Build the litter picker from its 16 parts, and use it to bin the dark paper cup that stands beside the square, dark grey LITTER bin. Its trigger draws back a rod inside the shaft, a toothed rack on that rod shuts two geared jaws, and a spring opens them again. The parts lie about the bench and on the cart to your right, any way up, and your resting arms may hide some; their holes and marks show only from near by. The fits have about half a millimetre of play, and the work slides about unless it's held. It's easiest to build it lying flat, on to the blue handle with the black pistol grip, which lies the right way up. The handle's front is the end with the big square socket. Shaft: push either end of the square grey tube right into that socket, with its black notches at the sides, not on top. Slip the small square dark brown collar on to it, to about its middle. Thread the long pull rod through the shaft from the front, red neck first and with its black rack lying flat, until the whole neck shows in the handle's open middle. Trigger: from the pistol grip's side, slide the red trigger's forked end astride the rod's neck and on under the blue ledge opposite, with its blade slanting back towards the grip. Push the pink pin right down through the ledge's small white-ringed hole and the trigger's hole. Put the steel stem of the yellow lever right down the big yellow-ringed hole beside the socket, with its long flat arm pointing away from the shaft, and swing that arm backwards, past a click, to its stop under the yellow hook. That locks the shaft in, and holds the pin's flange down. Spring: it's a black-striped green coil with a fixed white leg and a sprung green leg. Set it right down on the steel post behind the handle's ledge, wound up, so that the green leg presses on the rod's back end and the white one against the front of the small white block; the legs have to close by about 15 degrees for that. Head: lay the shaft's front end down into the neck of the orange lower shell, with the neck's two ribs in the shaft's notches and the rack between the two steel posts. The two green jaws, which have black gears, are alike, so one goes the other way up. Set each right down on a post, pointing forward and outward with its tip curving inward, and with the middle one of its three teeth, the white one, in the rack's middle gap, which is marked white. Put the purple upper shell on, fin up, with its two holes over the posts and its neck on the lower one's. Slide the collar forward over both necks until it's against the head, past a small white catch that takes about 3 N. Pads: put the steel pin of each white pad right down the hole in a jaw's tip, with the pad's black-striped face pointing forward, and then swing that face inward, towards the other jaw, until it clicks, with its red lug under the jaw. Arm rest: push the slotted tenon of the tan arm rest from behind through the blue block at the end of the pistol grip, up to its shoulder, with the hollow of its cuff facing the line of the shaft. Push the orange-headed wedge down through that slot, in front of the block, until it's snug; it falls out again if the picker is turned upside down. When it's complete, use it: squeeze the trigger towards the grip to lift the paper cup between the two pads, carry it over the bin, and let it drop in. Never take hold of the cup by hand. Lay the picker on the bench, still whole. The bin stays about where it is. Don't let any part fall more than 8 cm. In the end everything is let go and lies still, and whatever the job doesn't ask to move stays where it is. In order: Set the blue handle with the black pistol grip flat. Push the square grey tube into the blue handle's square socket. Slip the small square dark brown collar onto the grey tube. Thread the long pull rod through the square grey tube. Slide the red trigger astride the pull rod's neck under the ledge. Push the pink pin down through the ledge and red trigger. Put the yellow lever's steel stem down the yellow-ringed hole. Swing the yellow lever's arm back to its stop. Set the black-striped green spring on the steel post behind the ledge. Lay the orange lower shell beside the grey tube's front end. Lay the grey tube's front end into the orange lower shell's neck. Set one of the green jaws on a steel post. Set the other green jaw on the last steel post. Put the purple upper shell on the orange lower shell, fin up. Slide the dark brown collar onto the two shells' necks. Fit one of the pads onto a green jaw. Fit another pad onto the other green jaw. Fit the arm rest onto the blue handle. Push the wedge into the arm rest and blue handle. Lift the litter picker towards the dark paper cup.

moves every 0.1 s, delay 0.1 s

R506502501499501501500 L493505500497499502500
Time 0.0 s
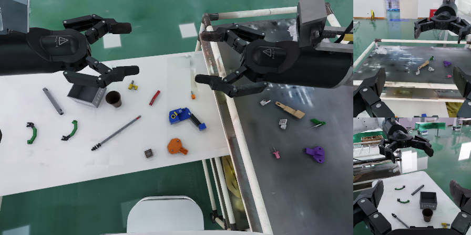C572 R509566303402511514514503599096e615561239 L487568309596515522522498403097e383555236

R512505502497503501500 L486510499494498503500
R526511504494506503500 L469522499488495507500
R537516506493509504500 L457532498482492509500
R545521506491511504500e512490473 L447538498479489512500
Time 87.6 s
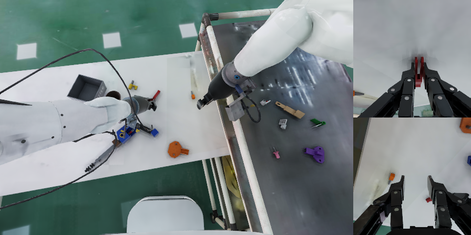C572 R533658317485599506419492442035e588535283 L480700338524585547411500546012e424572266

R499494494495509506500 L501493497495490497490
R499488487490519512500 L504485494489480493490
R499484481486526516500 L506481490484472489490
R502482477482532519500 L509476490480468486490
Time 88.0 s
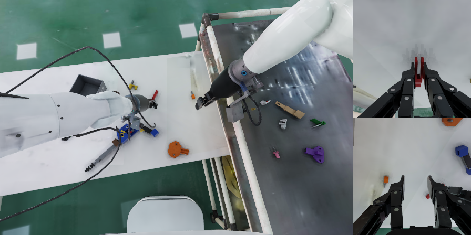C572 R531654313473596500413476458035e594536279 L480696336521588542404511526012e424569268

R502481476481534520500 L508477487477466485490
R502482477479535520505 L509477488477465483490
R502484479478535519505 L509480487477465481490e493492503
R500486481477534517500 L507482487479465480490e486499495
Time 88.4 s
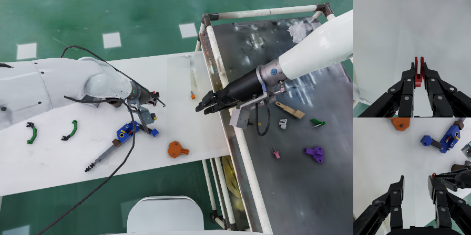C572 R529646305446584494416446510037e606540268 L484687332526593525410533473012e423561274

R499487481475533516500 L505484487480465480490
R497489485473532514500 L506486485479466482490
R496491487471531512500 L505486487478466483490
R492492491470528509500 L508484488479466485490
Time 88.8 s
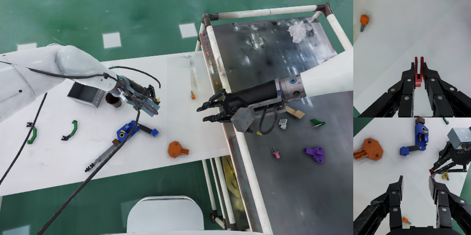C572 R527640300427568497446445564039e613545259 L486680327541590515446537424012e417561271

R492494494468526506500 L507485487478465486490
R488497498467524503500 L508485486479466484490
R485499500467522500500e490505511 L507485487479465483490
R483499503470520498500e489501515 L505486487477466482490
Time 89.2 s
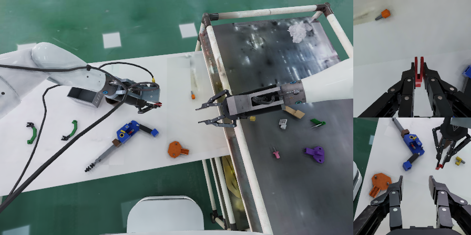C572 R524638298422562496482483597039e612546259 L489674322554583513499516401012e411563267

R484500504472518496500 L508484489477467481490
R488500504480512496500 L507485488475467480490
R490498506489507497500 L507485487475468480490
R495500502495503499500 L507484489475469479490
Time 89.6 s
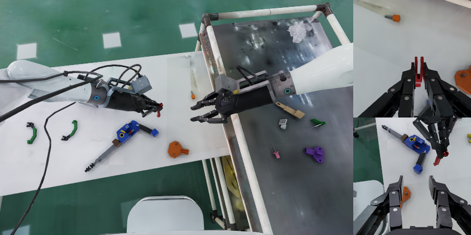C572 R519638300424564492505518598039e608545264 L492668317569571516544476414012e405567257

L507484489475471478490
Re499492505 L507484489475472477490
R499499498e499490506 L507484488475473476490
R500498503 L507484487476475475490
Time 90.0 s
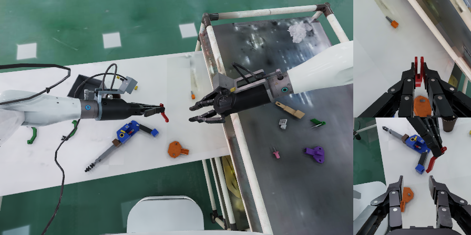C572 R518639299424564491506521598039e607544266 L495663314579556524559439447012e402573247

L507484488477477475490
R501502497 L510482488478477473490
R500501498 L510480488480477471490
Re499490505 L510481487482477471490
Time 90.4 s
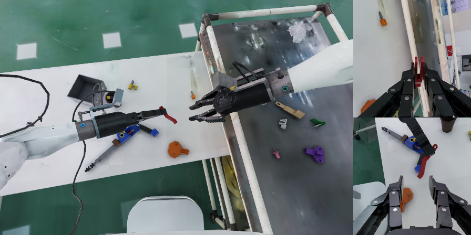C572 R518638300424564491506521598039e607543267 L497656308586533540538408495012e406582232

Re498490506 L510481488484477472490
R500498503 L508485491490482479490
L506490495494488487490
R501501499 L503492501497494494490
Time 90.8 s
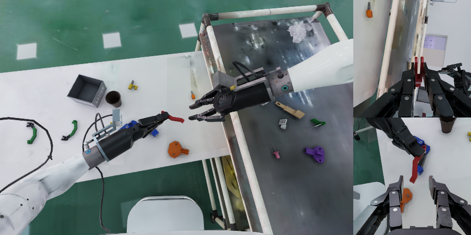C572 R518638300424564492506520598039e606541268 L500651304580515558504402519012e415589218

L502496501499498498490
L500498502
hold
hold
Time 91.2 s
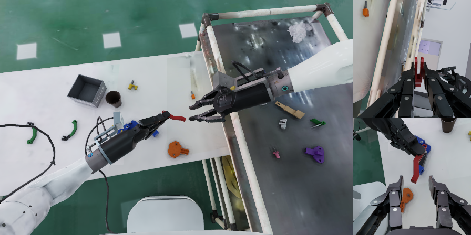C572 R518638300424564491506521598039e606541268 L500649304578513561500402521012e416590215

hold
hold
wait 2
R497503500499500500494
R493505500499500500494
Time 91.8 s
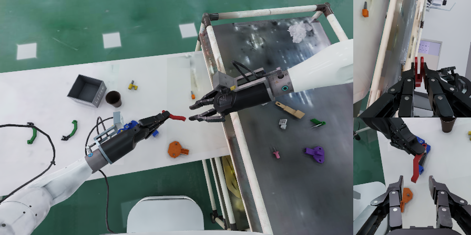C572 R518638300424565492507520598039e606541268 L500649304578513561500402521012e416590215

R487507498499500500485
R484509498499500500488
R485510497499500500492
R486510496
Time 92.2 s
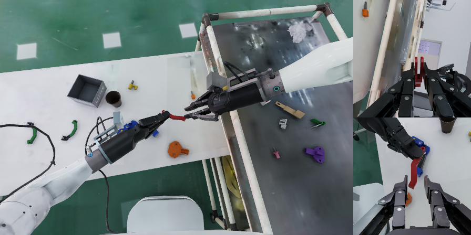C572 R513641301424565492507521598024e604542270 L500649304578513561500402521012e416590215

R491507496e494500506
R493506497e494499506
R493504500
R492504500
